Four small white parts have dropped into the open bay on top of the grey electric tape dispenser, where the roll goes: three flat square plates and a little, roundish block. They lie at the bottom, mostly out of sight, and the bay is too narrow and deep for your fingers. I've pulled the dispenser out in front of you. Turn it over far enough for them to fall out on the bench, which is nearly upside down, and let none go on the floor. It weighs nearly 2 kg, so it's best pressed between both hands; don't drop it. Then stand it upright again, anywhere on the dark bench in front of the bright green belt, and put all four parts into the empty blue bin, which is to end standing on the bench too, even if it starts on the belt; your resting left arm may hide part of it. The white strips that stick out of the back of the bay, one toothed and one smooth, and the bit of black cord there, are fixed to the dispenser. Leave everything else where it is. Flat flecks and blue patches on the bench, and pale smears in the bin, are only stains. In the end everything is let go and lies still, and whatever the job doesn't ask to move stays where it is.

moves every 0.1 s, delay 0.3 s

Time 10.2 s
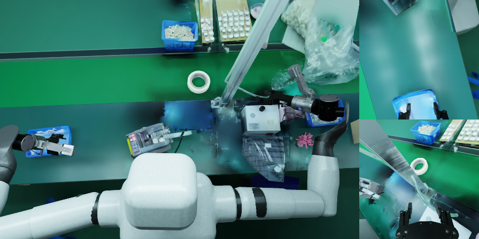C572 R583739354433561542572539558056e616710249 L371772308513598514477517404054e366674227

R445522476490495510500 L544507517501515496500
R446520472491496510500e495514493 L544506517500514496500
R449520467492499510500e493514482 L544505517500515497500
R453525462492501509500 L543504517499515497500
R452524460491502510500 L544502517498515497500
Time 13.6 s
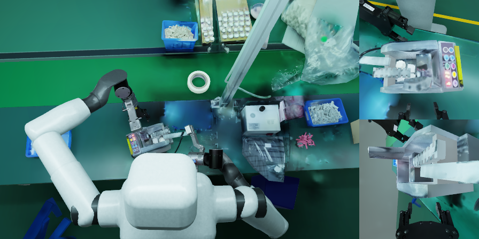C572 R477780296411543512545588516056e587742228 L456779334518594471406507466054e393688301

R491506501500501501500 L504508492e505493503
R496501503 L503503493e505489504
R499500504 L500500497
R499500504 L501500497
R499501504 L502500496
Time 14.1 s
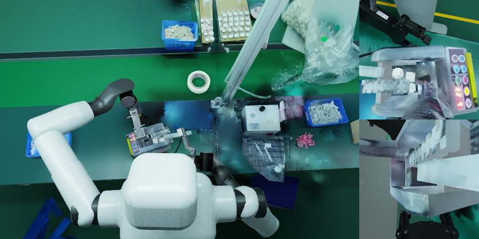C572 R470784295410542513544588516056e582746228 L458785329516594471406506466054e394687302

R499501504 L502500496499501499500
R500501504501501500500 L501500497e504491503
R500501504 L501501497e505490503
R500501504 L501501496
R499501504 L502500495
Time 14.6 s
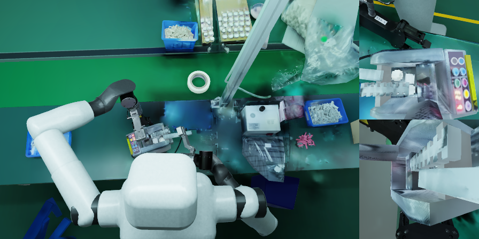C572 R469783297410542514544588516056e581746229 L459785328517594471406507467054e395684302

R499500504 L502501494
R499500504 L503501493
R500501505 L503501492
R500501506 L503501491e504495502
R500500505 L503501492e504495502
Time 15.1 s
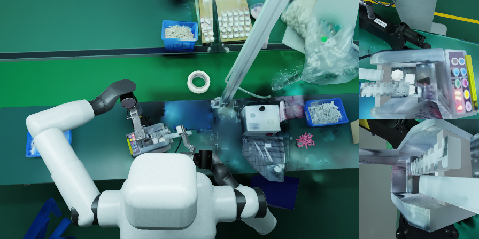C572 R469783298410542514544588516056e580747230 L459785328516595472406506466054e396682303

R500500505 L503501492498502499500
R501500505 L503501492497502499500
R501500505 L503501492497502499500
R501500505 L504501492
R501500505 L504501492
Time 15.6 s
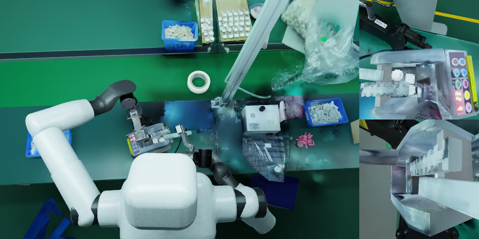C572 R469784298410542513544588516056e580747231 L459785328516595472406506466055e396681303

R501500505 L503501492
R501500505 L503501492
R501500505 L504501492
R501500505 L504501492
R501500505 L503501492
R501500505 L503501492
R501500505 L504501492
R500498507 L504501492
R499497509501502501500 L504500492
R498494512502503502500 L506500489497501498500
R498492514503503502500 L508500487497502498500
R498490516503503502500 L509500485496502497500
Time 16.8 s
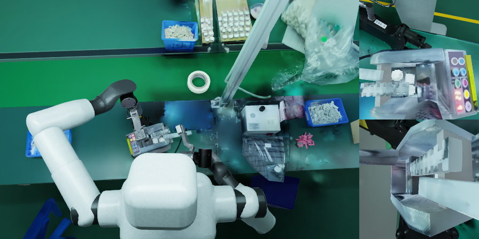C572 R468784298410542512544588516056e580747231 L459785328516594472406506467055e397681303

R497487518503504503500 L510499484496502497500
R500500500500500500500 L500500500500500500500
R500500500 L500500500
R502502498 L502499497
R501503498 L502500497
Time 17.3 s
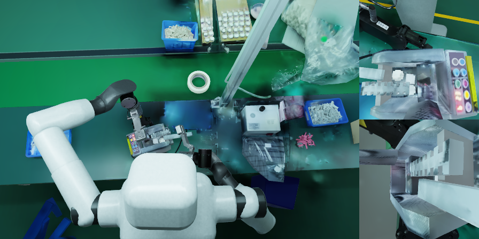C572 R468784298410542512544589516056e580747231 L459785328517594471406506467055e397681303

R501502498 L502500497
R500502498 L502500497
R500502498 L502500497
R500501500500501500500 L503500496
R501501501 L503500495499502499500
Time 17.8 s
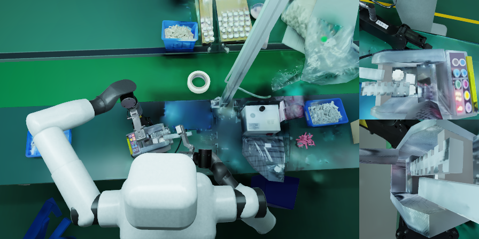C572 R468784298410542512544588516056e580747231 L459785328517594471406506466055e397681303

R500500502500502500500 L503500494498502499500
R500499503 L504501493498502499500
R500499505501503500500 L504501492498502499500
R501498506501503500500 L504501491498503499500
R501498505 L504501491498502499500
R501498505 L504501491498502499500
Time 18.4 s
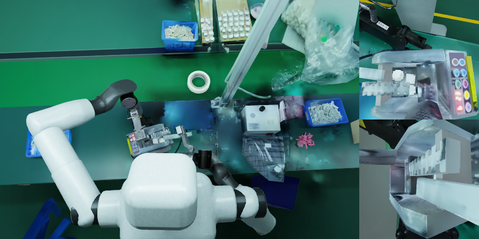C572 R468784298411542514544588515056e580747230 L459784328516594471406506467055e397681303

R501498506 L504501491
R501498506 L503501491
R501498506 L503501491
R501498506 L503501491
R501498506 L503501491
R501498506 L503501491
R501498506 L503501491
R501498506 L503501491
R501498506 L503501491
R501498506 L503501491
R501498506 L503501491
R501498506 L505501489498502499500
R501497507 L506501488497502499500
R501496508502502501500 L507501486497502498500
R500495510502502502500 L507500486497502498500
R500493511502503502500 L508500485496502498500
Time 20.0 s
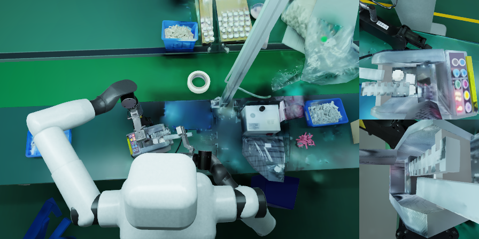C572 R468784298411543515545588515056e579747229 L459784328516594471405507468055e397681303

R500492513502503502500 L509500484496502498500
R499490514503503502500 L509500483496503497500
R499489515503503502500 L510500482496503497500
R499488516503503503500 L511500482496503497500e504498502
R498487517503504503500 L511500481495503497500
R499481517503504503500 L511494481495503497500
R499475517503504502500 L511488481495503497500
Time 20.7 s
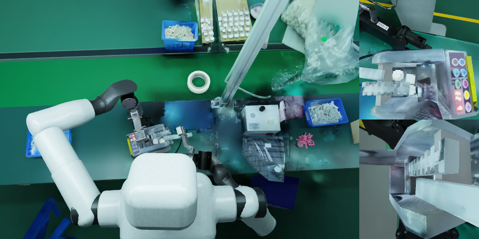C572 R468784298410542514544589515056e580747229 L460784328516594472405507468055e397680303

R500474517506503504500 L508487481493498496500
R502475519508502505500 L506488481492493495500
R505478518509501506500 L505491479490488494500
R505479518510500506500 L505492479489486494500
R505479519510499507500 L504493479489485493500
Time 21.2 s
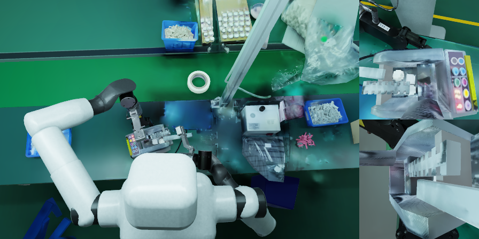C572 R468781296410541513543589517056e581746229 L458781326518593469407506464056e395678302

R504480520510499507500 L504493479489485492500
R502481519510499508500 L505493479489485491500
R501481518509499508500 L507493480490485490500
R500482517508498508500 L508493480490485489500
R500482517508498509500 L509493481490485488500
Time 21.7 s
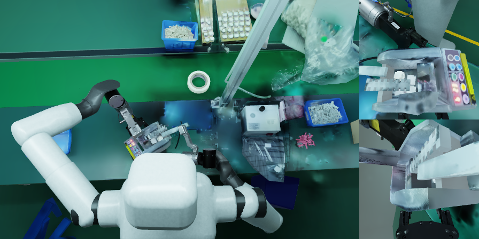C572 R472779297407534510536589529056e586744233 L454779323534587465422506438056e387679295

R499482517508497509500 L511493482490486487500
R497483517507497509500 L512493483491486487500
R496483517506497509500 L512493485491486485500e484515479
R494483516506496510500 L513492485492487484500e485516479
R493484516506496510500 L514492487492488483500
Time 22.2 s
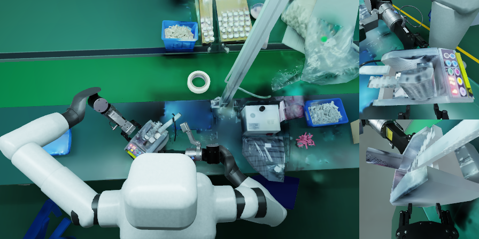C572 R475780300404526505526589538056e589743239 L450779319554578468443506418056e378683286

R492484516505496510500 L514492489493488483500
R490484516505496509500 L514492490494488483500
R488485515504495509500 L514493491495488483500
R486486514504495509500 L514494491496488482500
R484487513503495509500 L513494492496488482500
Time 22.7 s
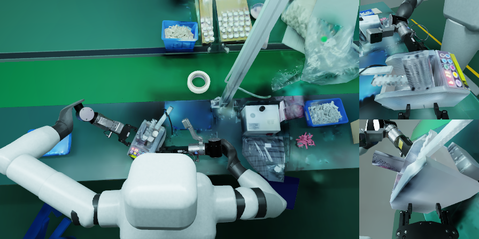C572 R477781303402518497515589544056e589744247 L449780316575562477467506406056e372689277

R483486510502495508500 L513493493497491484500
R482486508502496507500 L514493495499494487500
R482488505502498506500 L515494496500498491500
R482489502502499505500 L515495497500501494500
R483488501502499505500 L516494497501503496500
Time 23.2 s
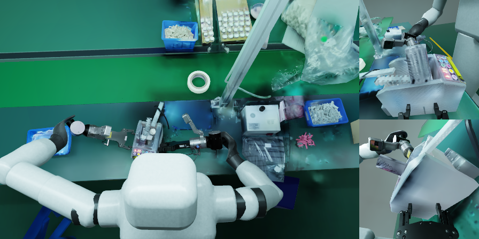C572 R478782308401512490506589546056e587745255 L448782314590543492488506401056e370694271

R484487501502499505500 L518492497501503495500e502506502
R484487500502499506500 L518492497501503495500e502507502
R484488500501500505500 L519493497501502495500
R485490501501500504500 L517495496500502497500
R486492500501500503500 L516497495500502498500
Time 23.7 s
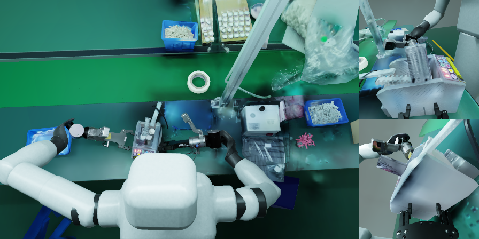C572 R477784308401511489505588547056e586746257 L448784314590542492489506401056e370696271

R487494500 L514498496
R490495500500500502500 L513498496500502498500
R491497500 L511499496
R492498499500499501500 L510499495499501499500
R495497498e495503500 L511498495
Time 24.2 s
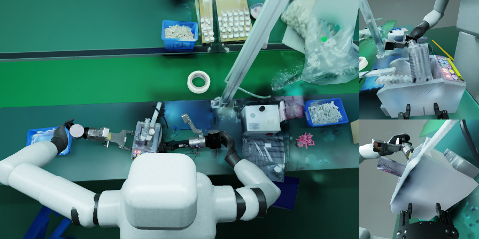C572 R477785308401510490505588547055e586746257 L447785314590542493489506401056e370697271

R495497498 L511497495
R494497499 L511497495
R494497498 L511497495
R494497498 L511497495500502498500
R494497498 L511497495500502498500
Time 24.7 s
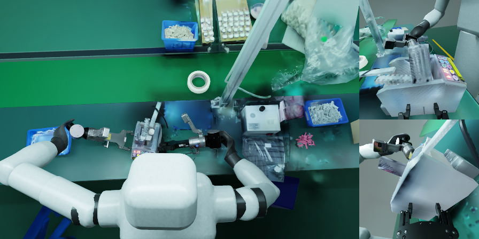C572 R477785308401511489504588547054e585746256 L447786314590543493489506401056e370697271

R494497498 L511497495500502498500
R494497498 L511497495500502498500
R494497498 L511497495500502498500
R494497498 L511497495499502498500
R494497498 L511497495499502498500
R494497498 L511497495
R494497498 L511497496500502498500
R495494498 L513495496500502497500
R497491497501500503500 L515492496500502496500
R495488498501500504500 L517490496501502496500
R493486498501499505500 L517490497501502496500
R500500500500500500500 L500500500500500500500
R500500500 L500500500
R501503499 L498503498
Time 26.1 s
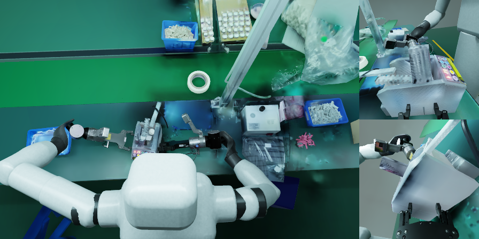C572 R477784308401510490504588547056e585746256 L448785314590542493489506401056e370697271

R501503499 L498503498
R501502499 L499503499
L499503499
L499502499
L499502499
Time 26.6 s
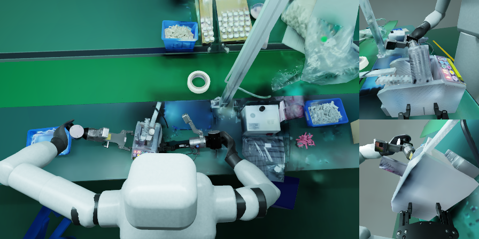C572 R477785308401510490504588547056e585746256 L448785314591542493490506401056e370697271

R499500500 L500502498
L501502498500501500500
R498500500 L502500498
R498500500 L502500498
R498499500 L503500498
R497499500499499500500 L504500498501501500500
R497499500 L505499497
R496498500 L506498497
R496498499 L506498497
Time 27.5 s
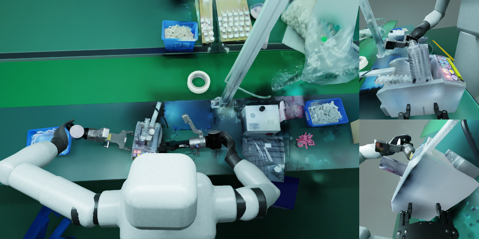C572 R477785308401510489504588547055e585746256 L448786314590542493489507401056e370697271

R496499499 L506498497
R496499499 L506498497
R496498499 L506498497
R496498499 L506498497
R496499499 L506498497
R496498499 L506498497
R496498499 L506498497
R496498499 L506498497
R496498499 L506498497
R496498499 L506498497
R496498499 L506498497
R496498499 L506498497
R496497499 L507498497
R495496499 L508497497500502498500
R494495499 L509496497
R494494500501499502500 L510496497500502498500
R493492500 L511495497500502498500
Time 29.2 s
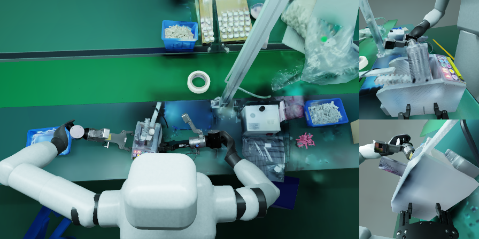C572 R477785308401510489504588547055e585746256 L448786314590543494490507401056e370697271

R492491500501500503500 L512494498500502497500
R492490500501500503500 L512493498501502497500
R491489500501500504500 L513492498501502497500
R490488500501500504500 L514492498501502496500
R490486500501500504500 L515491498501503496500
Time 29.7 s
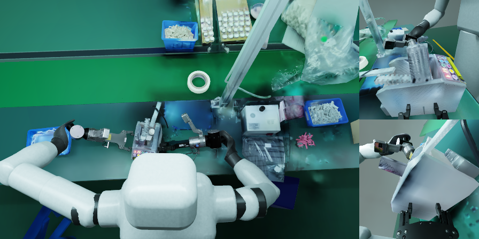C572 R477785308401510489504588547055e586746256 L448786314590543493489507401056e370696270

R490480500501499504500 L515484498501503496500
R490473500501499504500 L515478498501502497500
R491468502507499504500 L515472499506502495500
R491465504512499504500 L515469501512502493500
R492465505518499504500 L516468502517501491500
R493465506521498504500 L517467502520501491500
R493465506521498504500 L517467502520501491500
